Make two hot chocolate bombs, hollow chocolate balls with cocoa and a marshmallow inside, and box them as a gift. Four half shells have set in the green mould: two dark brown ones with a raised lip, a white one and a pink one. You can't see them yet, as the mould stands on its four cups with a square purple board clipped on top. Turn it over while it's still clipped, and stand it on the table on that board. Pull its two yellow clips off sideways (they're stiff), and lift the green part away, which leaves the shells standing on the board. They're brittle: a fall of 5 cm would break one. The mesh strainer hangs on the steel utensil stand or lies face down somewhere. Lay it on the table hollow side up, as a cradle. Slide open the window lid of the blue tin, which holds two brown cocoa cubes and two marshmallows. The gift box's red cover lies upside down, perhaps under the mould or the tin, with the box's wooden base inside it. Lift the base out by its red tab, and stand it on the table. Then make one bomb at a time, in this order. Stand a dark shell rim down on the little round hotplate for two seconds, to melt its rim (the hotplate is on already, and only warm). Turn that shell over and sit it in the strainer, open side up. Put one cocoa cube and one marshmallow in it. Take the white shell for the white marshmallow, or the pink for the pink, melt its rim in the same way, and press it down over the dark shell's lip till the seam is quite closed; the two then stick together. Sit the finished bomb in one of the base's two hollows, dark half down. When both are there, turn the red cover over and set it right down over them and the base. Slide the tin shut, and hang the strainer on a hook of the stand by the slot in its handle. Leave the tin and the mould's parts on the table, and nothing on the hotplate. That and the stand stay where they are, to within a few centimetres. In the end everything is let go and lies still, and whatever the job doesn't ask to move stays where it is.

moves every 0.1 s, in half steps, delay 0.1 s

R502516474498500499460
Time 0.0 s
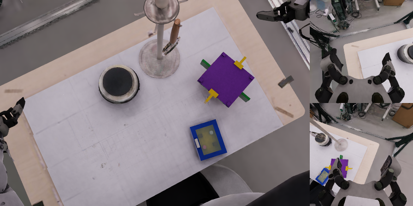C580 R574684355435557550563504578121e620666246 L387707287481555582598502522121e447669175

R502534450497500496460
R501534456497500496460
R502532454498502499460
R504534446499502497460e513498442
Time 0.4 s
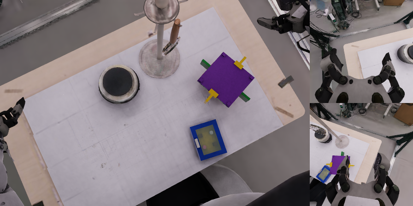C580 R575689347436559550563503577070e620668238 L387707287481555582598502522121e447669175

R504544437497500496474e516494436
R505546436495500496490
R506546434495502497500
R505542436496500498500
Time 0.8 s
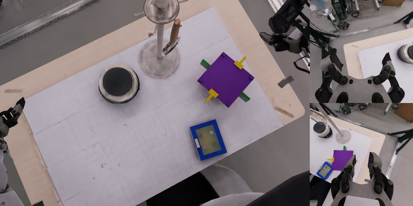C580 R575697336438561549564503577037e621667226 L387707287481555582598502522121e447669175

R504542437497500496500
R504542437495502496500e508482439
R502542436e511478441
R504546433495500496500
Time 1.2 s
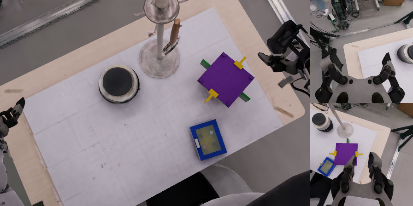C580 R576705324440563549565502576037e621666214 L387707287481555582598502522121e447669175

R503546430495500496500
R501542434495500497500
R501544434e505472449
R500542436496502498500e509468451
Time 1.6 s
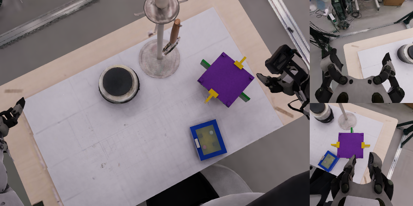C580 R577713312442566548565502576037e620662203 L387707287481555582598502522121e447669175

R502542436495500496500
R501526458
R501522467496500498500
R500522469
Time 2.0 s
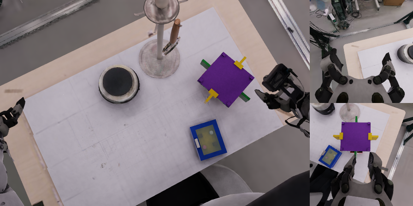C580 R578719303443568547565502576037e621658196 L387707287481555582598502522121e447669175

R498520468e509482482
R500516473498502499500e511482487
R502516477
R500510482
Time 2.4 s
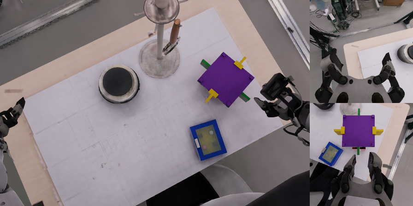C580 R578723297445569547566501575037e621655192 L387707287481555582598502522121e447669175

R499510484
R499510484498500499500
R499510484
R500510487
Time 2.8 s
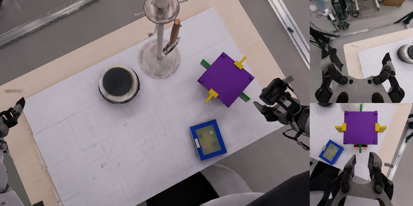C580 R578725294445569547565501576037e621653191 L387707287481555582598502522121e447669175

R499506493
R500504496
hold
hold
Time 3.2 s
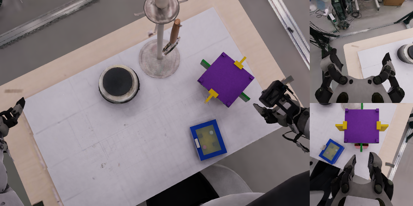C580 R578726293445569546565501576037e621653190 L387707287481555582598502522121e447669175

R489528504498502499500
R478556509
R478540509
R477530515
R477530524
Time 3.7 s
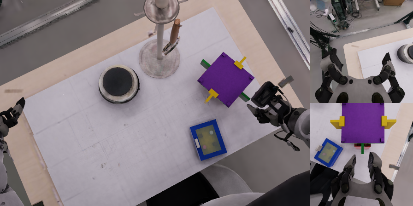C580 R576734294446570546566502575037e619657193 L387707287481555582598502522121e447669175

R480522519
R484514514
R487514514
R491508509499500502463
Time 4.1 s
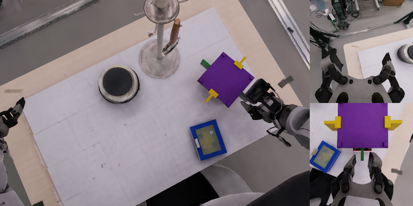C580 R572738297446570546566502575037e617661196 L387707287481555582598502522121e447669175

R496502505500500500463
R499500502500500500477
R499500502500500500493
R499500502500500500492
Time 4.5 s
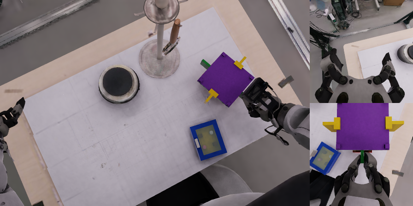C580 R571739298446570546566502575008e617661197 L387707287481555582598502522121e447669175

R499500502500500500492
R499492502
R499484502
R499468502
R499456502
R498468504
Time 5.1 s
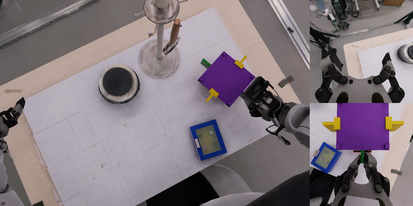C580 R572735298446571546566502575008e617661197 L387707287481555582598502522121e447669175

R499486502
R500496500
R499496502
R498494504
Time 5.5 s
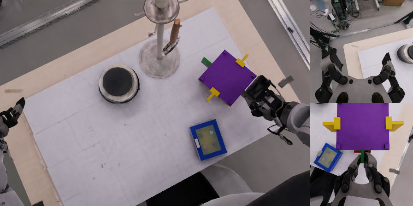C580 R572733298446571546566502575008e617660196 L387707287481555582598502522121e447669175

R499494502
R499494502
R498494504
R498494504
R498494504
R498494504
R498494504
R499496502
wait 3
R488488497512492503492 L528490493493502488460
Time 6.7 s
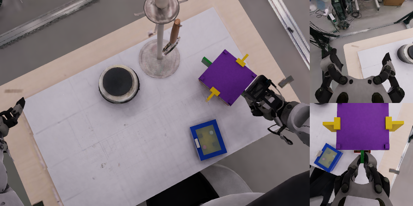C580 R572733298446570546566502575008e617660196 L387707287481555582598502522121e447669175

R477478493522482509492 L555478487485504475460
R482486487515486505492 L543474494491502482460
R486492487513486504492 L541474493493502483460
R478484487521482508492 L557474488486504473460
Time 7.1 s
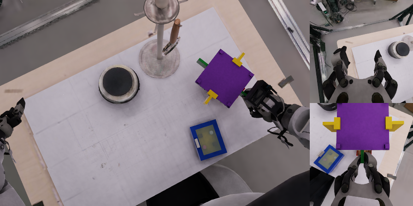C580 R568729298438561549559495580008e619658195 L395704285490563577597490520069e449669175

R482490487515484505492 L546474493490504480474
R483492485514484503492 L545472495492502480490
R479484488522482506492 L557472488486502473500
R481490489515486505492 L546474493492504480500
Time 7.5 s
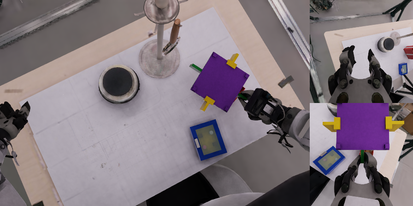C580 R563725297430551550550486586008e623656195 L406701282504571570595475520036e449669177

R482494487515486505492 L545474495491504482500
R478486487522480506492 L559474489485504475500e473490496
R482492487516484503492 L546474496492504480500e464486487
R483492489515486505492 L544480488488504483500
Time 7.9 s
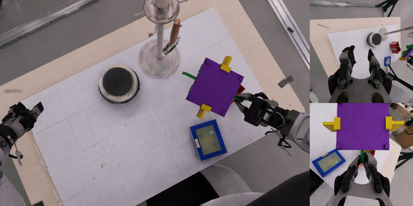C580 R559722295422541547541476588008e626655198 L417696281518574564590461520036e448669178

R478484487521482508492 L559478484484504474500
R480488490518484504492 L547476494492504480500e473488496
R480488490518484504492 L548480492490504480500e461482485
R476484490521482508492 L558482482483506476500
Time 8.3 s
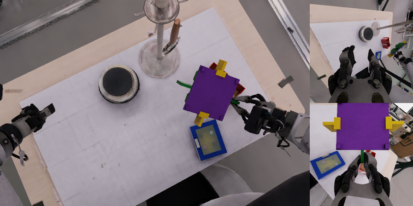C580 R555718293415531543532465588008e628654201 L427692278532576557583449523036e443666178

R482488491515486505492 L547484490488506483500
R482488491518484504492 L546484489488504483500
R477482489523480507492 L561482485485504475500e460474487
R481488493517486506492 L546486489489504481500
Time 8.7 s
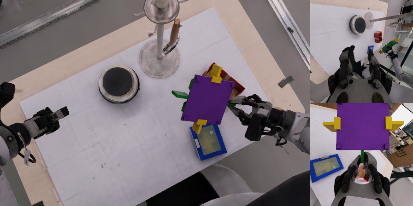C580 R551715291409521536524454586008e630655205 L438688276546574548573438526036e436663176

R481486493517486506492 L545488486488504483500
R478480489522480506492 L561484485485504475500e479484498
R481486493518484504492 L548488488489504481500
R485484495517486506492 L546490487489504481500
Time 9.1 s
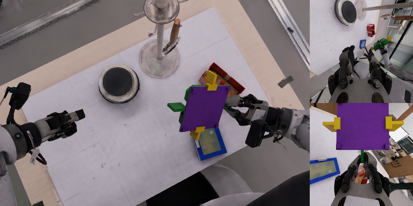C580 R546711290405512528516444581008e631657210 L449685273559570541564429531036e432660175

R480478490521482508492 L562486486485504472500
R485484495518486504492 L552490490488504479500e486488502
R487482496518484504492 L550492489487504480500e487488500
R486474493523480507492 L557492483485504477500
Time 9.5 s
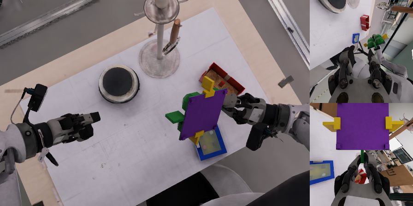C580 R543706289402505518511434574008e631658215 L460683271571563533552423536036e431659175

R488480497519486507492 L548494488489504481500
R494478499515488505492 L553494488488504479500
R495472496518484504492 L565492485485504472500e497498501
R496476498516488503492 L554496486486504478500e487490498
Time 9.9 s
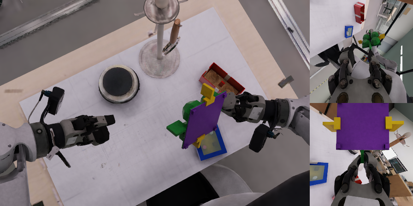C580 R541701288400498508507425566008e631659219 L471681268581553526540418542036e432660176

R497490501506494501492 L547504485486504482500
L560498487485504475500
L553498488488504479500e504502502
L546500487487504480500e496496500
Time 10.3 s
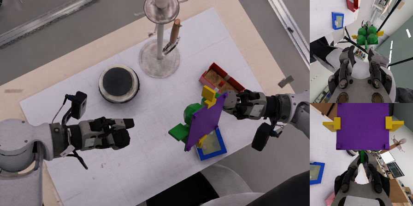C580 R541699288400497504505422562008e632659222 L482681266588543520529417548036e433660177

L544504488488502483500
L546504489489502481500
L536502491492502485500e497498501
L526498493492502489500e486490502
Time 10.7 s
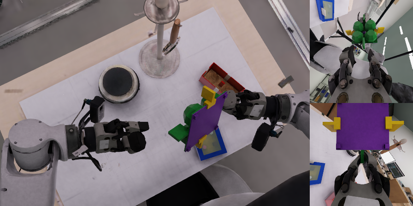C580 R540699288400497503505422562008e632659222 L492680264594530515517418554036e434661177

L519498494493502492500
L518498495495502493500
L517498497496502494500
L515496496496500494500e488490503
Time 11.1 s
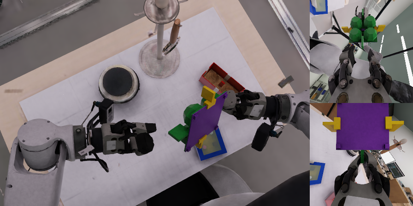C580 R540699288400497503504422562008e632659222 L496680263596525512514419557036e433660177

L515496496495500493500e483486503
L512500493495502496500
L511498496
L504500500
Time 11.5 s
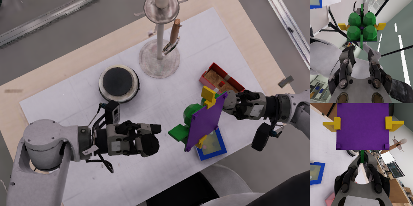C580 R540699288400497503504422562008e632659222 L499679262597521511510420560036e432659177

hold
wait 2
L522502500499500497500
L539504501
L543504499
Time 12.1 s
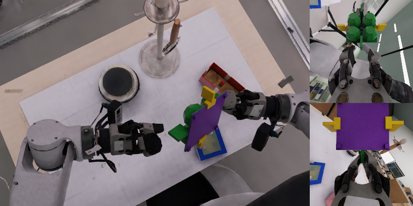C580 R540699288400497503504422562008e632659222 L502679262597520512509420560036e433660178

L533504501503500499500
L521504499
L518502500e496498503
L517502502e494496504
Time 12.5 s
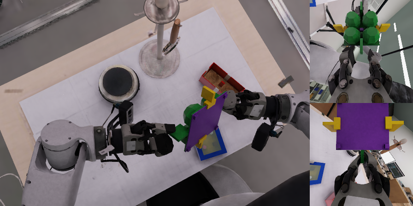C580 R540699288400497503504422562008e632659222 L508680262597519512508420559036e435662178

L513502500
L513502502
L514500503
L515502501
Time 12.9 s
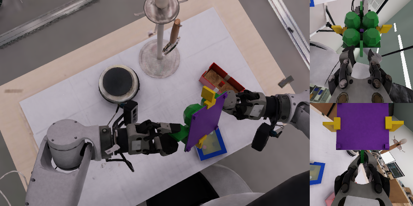C580 R540699288400497503504422562008e632659222 L511681262597519512509420559036e435662179

L512502499
L505502498500500500463
L502500501500500500463
L500500500500500500477
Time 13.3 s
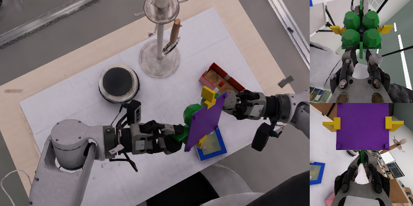C580 R540699288400497503504422562008e632659222 L512681262597519512509420559023e436662179

L500500500500500500492
L500500500500500500492
L500500500500500500492
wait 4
R500500500500500500528
R500500500500500500528
R500500500500500500521
